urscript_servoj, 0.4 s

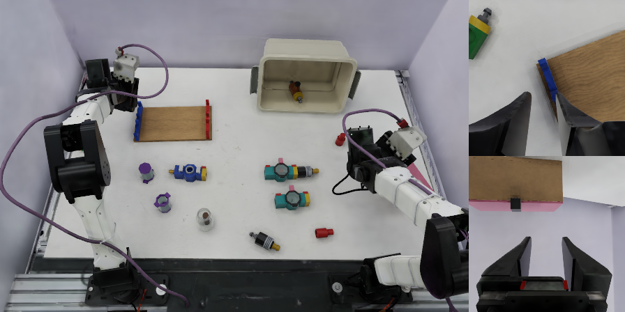R joints 10 75 40 -17 62 49, 303 -389 138, 46 -81 -36, 88 48 2, 43. L joints 9 119 90 -14 18 19, 543 355 100, 73 -19 -65, -29 -96 -5, 25. Camera -184 49 954, 52 -1 -85, -1 -100 1
servoj([0.1747, 1.3109, 0.7065, -0.2942, 1.0786, 0.8529]) # right
rq_move(138) # right
servoj([0.1652, 2.0813, 1.5636, -0.2369, 0.3054, 0.3353]) # left
rq_move(187) # left

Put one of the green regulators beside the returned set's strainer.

servoj([0.1603, 1.3501, 0.5656, -0.1924, 1.2375, 0.9343]) # right
rq_move(140) # right
servoj([0.1997, 2.2536, 1.7883, -0.1524, 0.1819, 0.1766]) # left
rq_move(189) # left
